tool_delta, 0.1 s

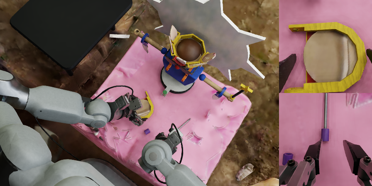R 124 1214 120, 23 95 20, 66 0 -75, 35. L 12 1266 268, 53 82 22, 42 -2 -91, 100. Camera 1275, 0 97 26, 100 0 0

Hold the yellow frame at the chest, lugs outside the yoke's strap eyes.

R494485510499500504501 L497504501501499502460
